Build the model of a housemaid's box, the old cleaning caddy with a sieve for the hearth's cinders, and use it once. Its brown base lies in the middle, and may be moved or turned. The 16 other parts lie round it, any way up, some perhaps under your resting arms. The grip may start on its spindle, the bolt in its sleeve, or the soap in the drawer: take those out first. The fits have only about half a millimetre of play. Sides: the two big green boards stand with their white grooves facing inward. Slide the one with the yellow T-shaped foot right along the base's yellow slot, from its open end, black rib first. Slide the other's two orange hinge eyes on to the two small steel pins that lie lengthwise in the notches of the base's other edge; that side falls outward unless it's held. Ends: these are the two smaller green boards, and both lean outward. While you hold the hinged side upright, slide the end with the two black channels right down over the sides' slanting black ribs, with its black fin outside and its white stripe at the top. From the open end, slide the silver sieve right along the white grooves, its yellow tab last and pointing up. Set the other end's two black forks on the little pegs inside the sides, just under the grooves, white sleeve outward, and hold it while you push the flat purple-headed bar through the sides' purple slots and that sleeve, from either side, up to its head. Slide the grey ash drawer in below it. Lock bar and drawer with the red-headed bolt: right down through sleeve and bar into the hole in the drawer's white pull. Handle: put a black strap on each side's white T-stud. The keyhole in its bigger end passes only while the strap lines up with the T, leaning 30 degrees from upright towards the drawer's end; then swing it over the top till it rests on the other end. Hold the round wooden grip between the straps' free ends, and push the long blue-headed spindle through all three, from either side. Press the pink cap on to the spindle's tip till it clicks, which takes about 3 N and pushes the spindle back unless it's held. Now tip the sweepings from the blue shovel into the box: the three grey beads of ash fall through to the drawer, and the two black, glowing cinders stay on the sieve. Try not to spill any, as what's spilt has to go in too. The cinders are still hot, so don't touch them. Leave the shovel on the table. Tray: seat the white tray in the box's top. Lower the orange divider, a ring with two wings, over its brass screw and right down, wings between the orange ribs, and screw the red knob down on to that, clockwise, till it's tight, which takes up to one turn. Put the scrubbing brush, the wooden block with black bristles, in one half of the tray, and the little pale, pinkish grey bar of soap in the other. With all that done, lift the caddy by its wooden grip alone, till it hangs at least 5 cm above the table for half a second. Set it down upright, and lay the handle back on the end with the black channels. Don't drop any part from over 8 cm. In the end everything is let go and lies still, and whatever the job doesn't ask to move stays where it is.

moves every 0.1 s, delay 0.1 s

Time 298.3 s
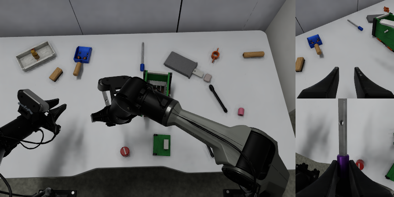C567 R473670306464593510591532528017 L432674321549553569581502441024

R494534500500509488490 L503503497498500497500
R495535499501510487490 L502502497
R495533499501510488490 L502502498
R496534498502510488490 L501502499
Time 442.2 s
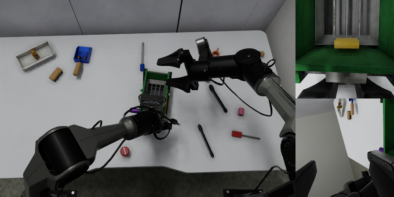C567 R511653336409537517533591476081 L503709315505597526599499486024

hold
hold
L500500500500500500528
L500500500500500500528
L500500500500500500523
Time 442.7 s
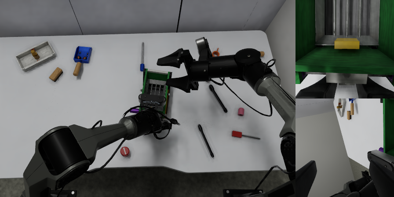C567 R511653336409537517533591476081 L502709315504597526599499486037

L500500499500501500505
hold
hold
hold
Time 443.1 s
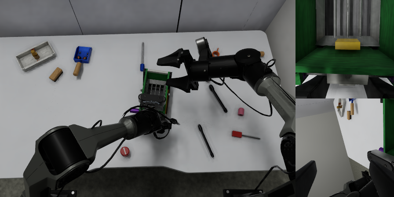C567 R511653336409537517533591476081 L502709315504597526599499486051

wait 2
L500491496
L500482493
L499475492
L500472492
L501480494
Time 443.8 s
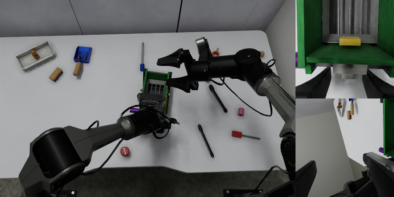C567 R511653336409537517533591476081 L501705314504597525599500487051

L502488496
L503494498
L503495498
L503495498
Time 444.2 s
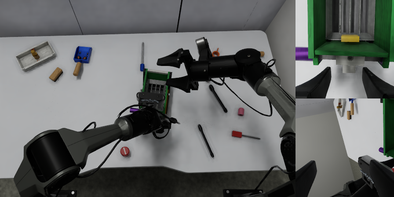C567 R511653336409537517533591476081 L501702313504597525599500487051

L503496499
L504496499
L504496499
L503496499
L503496499
L503496499
L503496499
L503496499
L501495497503507503460
L499495495504514506460
L496495494506519509464
L492496494507521511483
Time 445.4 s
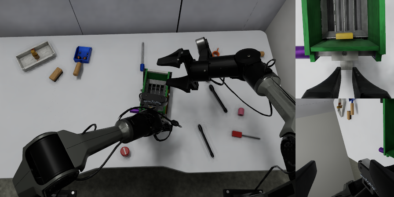C567 R511653336409537517533591476081 L502700311504596527598502479010

L490498494507521512500
L490499494507521513500
L490498495507521513500
L491497496507521513500
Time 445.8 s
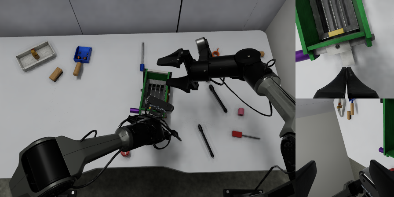C567 R511653336409537517533591476081 L501699309500594534588516455000

L491497496507521513500
L491496496507521513500
L492496496507521513500
L492496497507521513500
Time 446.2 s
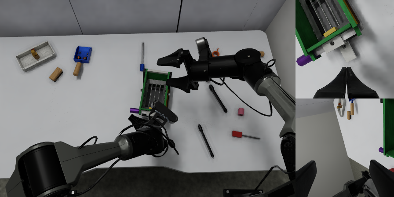C567 R511653336409537517533591476081 L500697308498592540575528440000

L493495497507521513500
L493495498508521513500
L494494497508521513500
L494494497508521513500
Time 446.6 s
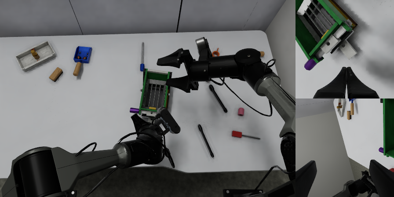C567 R511653336409537517533591476081 L499695306497588547555541427000

L495494498508521513500
L495494498508520513500
L496495498509520513500
L497495498509520513500
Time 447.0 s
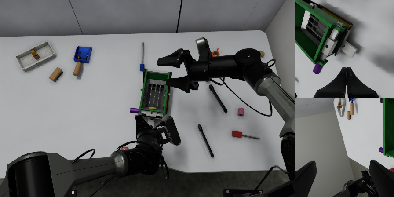C567 R511653336409537517533591476081 L499692305498584554532552421000

L498502498509520513500
L499509499510520513500
L499522500508514510500
L500531500505509506500
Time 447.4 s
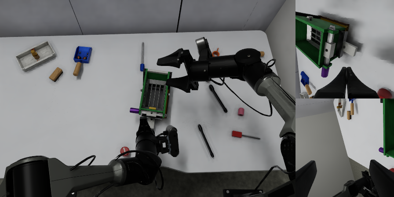C567 R511653336409537517533591476081 L499692304500578562508562422000

L500534500502505503500
L499531499501503502500
L499526499501502502500
L498519499
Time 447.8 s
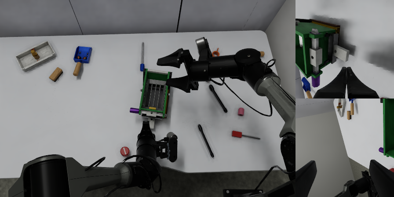C567 R511653336409537517533591476081 L499701304501576565501565424000

L498515501
L498514503
L497514505
L496514506
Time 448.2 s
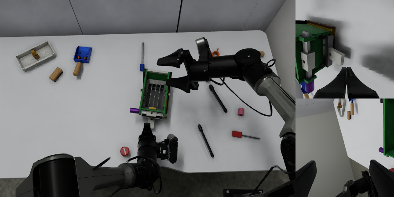C567 R511653336409537517533591476081 L500705305501576565500565424000

L496513506499500501500
L495513506
L496511505
L496509503
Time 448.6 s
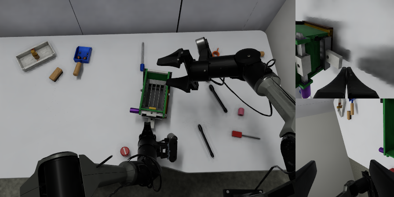C567 R511653336409537517533591476081 L500707306501576565500565424000

L496507502
L496506502
L496506501
L496506501
L496506501
L496506501
L496506501
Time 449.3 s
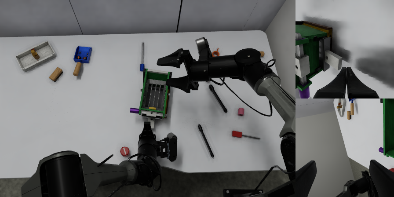C567 R511653336409537517533591476081 L500707306501576565500565424000

L496505501
L496503501
L498502500
L498501500
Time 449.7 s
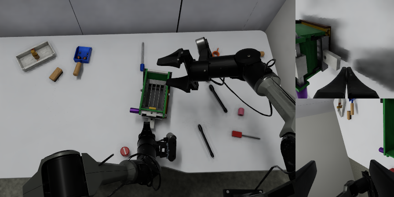C567 R511653336409537517533591476081 L499708307501576564499564424000

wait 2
L500501502
L500501504
L500500506
L502500507
L503499508
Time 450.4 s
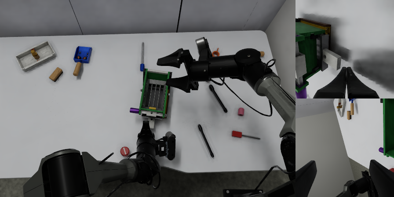C567 R511653336409537517533591476081 L498709308500577564500564423000

L505499508
L506497509
L506497509
L506497509
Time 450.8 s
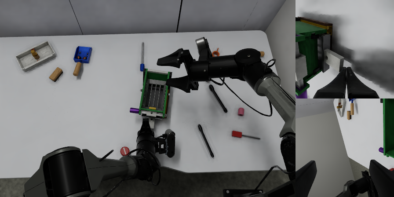C567 R511653336409537517533591476081 L498709310500577564500564423000

L506497509
L507497509
L506497509
L506497509
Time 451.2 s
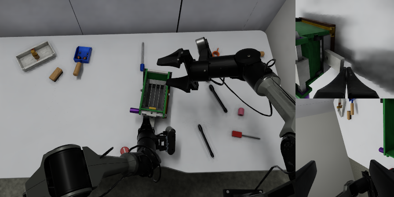C567 R511653336409537517533591476081 L499709312500577564500564423000

L506497509
L506497507
L506497504
L505497503
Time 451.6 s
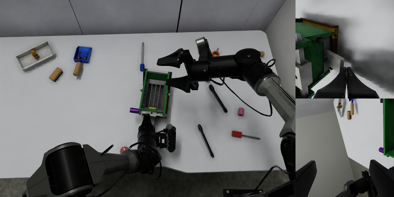C567 R511653336409537517533591476081 L499710314500577564500564423000

L505497503
L505497502
L505497502
L505496502
L505496502
L505497502
L505497502
L505496502
L505496502
L505497502
R512510502495504496460 L503493493
R524519504491507493460 L502490483
R527522505490508493464 L501489481
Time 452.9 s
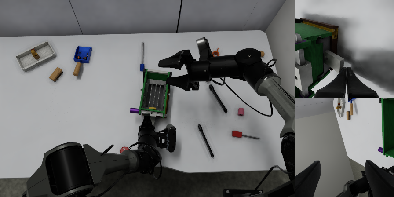C567 R513653336410539517534590473058 L499709313500577564499564423000

R531526504489510492483 L491479487498497501500
R533528503488511491494 L481470495496494502500
R529525502489510492500 L480470499496494503500
R531526501489511492500 L470482501492492504500
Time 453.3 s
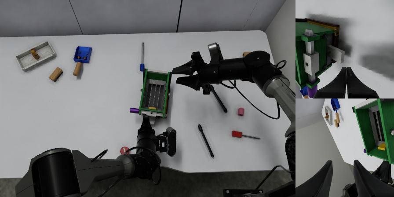C567 R522661337415548521538583459032 L498703309499578562500562422000

R534527500488511492500 L462494502489490505500
R531524500489510493500 L464499501489491505500
R532524499489511492500 L462502497488491505500
R534526497488512492500 L461503494486491504500
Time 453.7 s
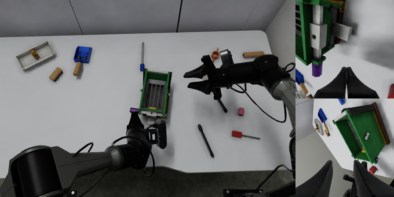C567 R532667337421557523539575446032 L488700310490584554505554416000

R530523497490511493500 L467502494488492502500
R532524495489512493500 L468502491486491501500
R535524493488513492500 L469501488485491500500
R531521494490511493500 L474501488487493499500
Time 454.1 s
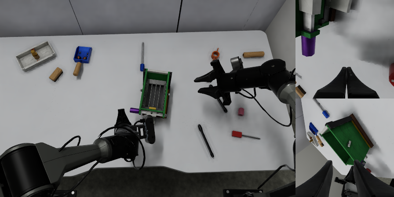C567 R542674336428566524537565433032 L477701309484590540513543410000

R532522492489512493500 L475501485486493498500
R534523490488513493500 L475500484485493496500
R530520490490511494500 L480500485487494496500
R532521488489512493500 L483499484486494494500
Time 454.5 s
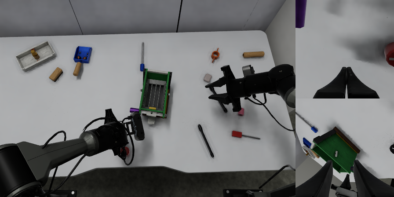C567 R552680333436573524532553422032 L468702305483595525522528407000

R534522486489513493500 L484498482486493492500
R530519488490511494500 L487497484488495492500
R531520486489512494500 L490497483488495490500
R532520483488513493500 L492496483488495488500
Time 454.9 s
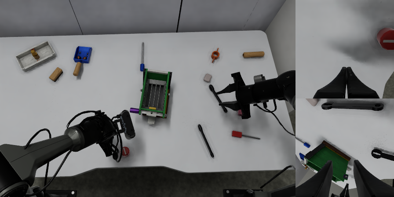C567 R561685329444579522525542413032 L463701301489599511531514406000

R528518484490512494500 L495496486490496489500
R529518482490513493500 L499494487492496487500
R531519480489513493500 L500492487492495485500
R527517483490512494500 L501492489494496487500
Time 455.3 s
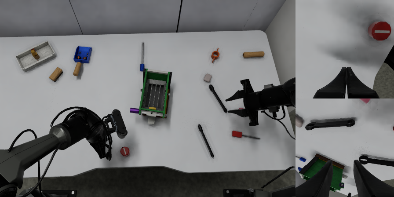C567 R570690324451585520516531406032 L460700297500600500538500407000

R529517480489512494500 L503490490495496485500
R530517477489514494500 L505489492496496483500
R525515479491512494500 L505490494497497485500
R526516476490513494500 L507488496499497484500
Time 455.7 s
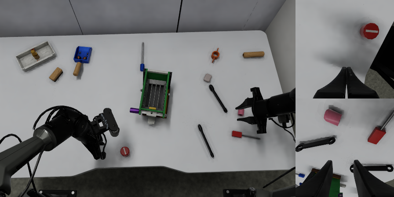C567 R579695317459590516504519402032 L460697294516599495543489410000

R528516474489514493500 L508486498500496483500
R524513478490512495500 L507487499501497485500
R524514474490512494500 L508485502503496484500
R525514471489514494500 L508483504504495483500
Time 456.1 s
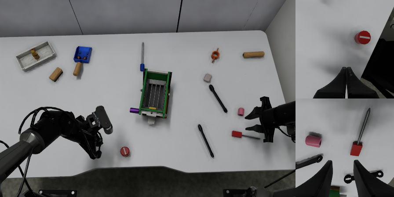C567 R587698310466593511492509401032 L461694294531595497545482412000

R521513475491512494500 L507485504504496485500
R513508484494507496500 L507482508506496485500
R506505493497503498500 L506479511509495483500
R503503497 L504475515512493482500
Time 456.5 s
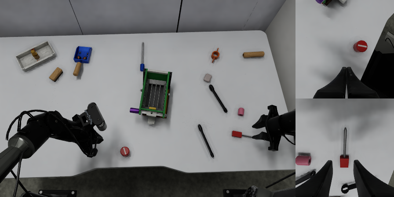C567 R592701304471595506482501402032 L462690296546589504547479414000

R502503498 L503473517514492482500
R502503498 L501473518515492484500
R502503498 L499475517514492486500
R502503498 L498479515513494489500
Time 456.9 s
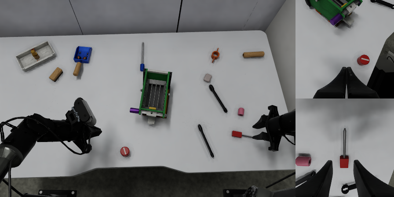C567 R592701304471595506482501402032 L462682301559578520552482416000

R501503498 L497483513511495493500
R501503498 L497486510509495495500
R501502498 L496488509508496496500
R500502498 L496489508507496497500
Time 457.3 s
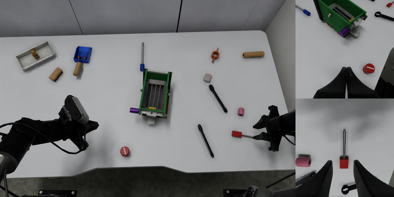C567 R593701304471596506481501402032 L460678305563571531556487418000

R500502499 L496490508507496497500
R500502499 L496490507506496497500
R500502499 L496491507506496497500
R500502499 L498492505505497498500
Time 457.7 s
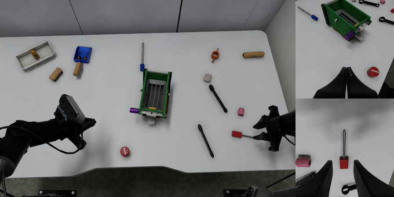C567 R593701304471596506481501402032 L458676307563568538559490420000

R500502499 L500494504504499498500
R500502499 L501495503
R500502499 L501496502
R499502499 L502496501
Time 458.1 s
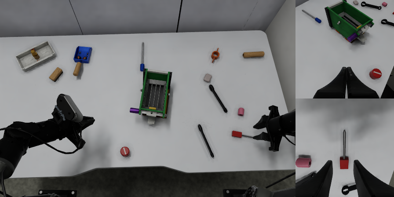C567 R593701304472596506481501402032 L458675307563567540560492420000

R499502499 L502497501
L502497501
L502496501
L502496501
L502496501
L502496501
L502496501
L502497501
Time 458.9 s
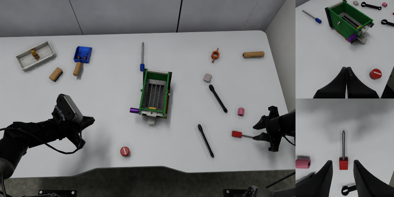C567 R593702303472596506481500402032 L458675307563566541560492421000

L501498501
hold
hold
L488498506503493501500
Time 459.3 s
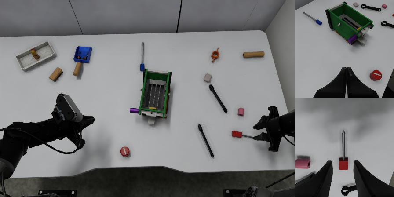C567 R593702303472596506481500402032 L458675308563566541560492420000

L476497512506487502500
L467506512503483506500
L463516509498483510500
L462523504494484513500
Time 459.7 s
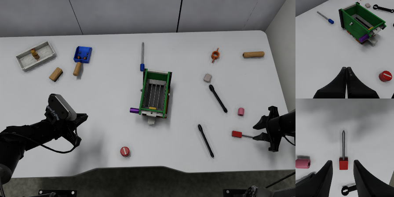C567 R593702303472596506481500402032 L451675311555566551570497428000

L460527501492484515500
L458525501493484517500
L456522502494484517500
L454516506497484518500
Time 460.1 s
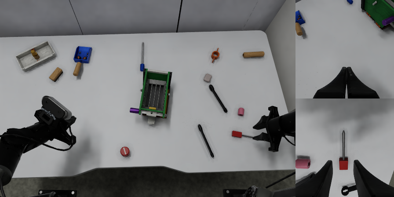C567 R593702303472596506481500402032 L439682311535577553581504441000

L454512508500484518500
L454506512504484517500
L456500516507485517500
L462492521512488515500
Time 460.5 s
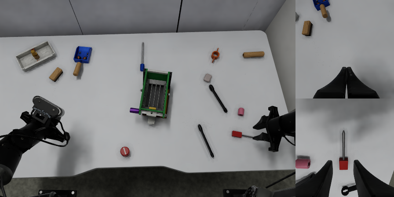C567 R593702303472596506481500402032 L425685313511581558588520456000

L467485525516490514500
L480479528520495510500
L490475530522498506500
L506474529522505501500
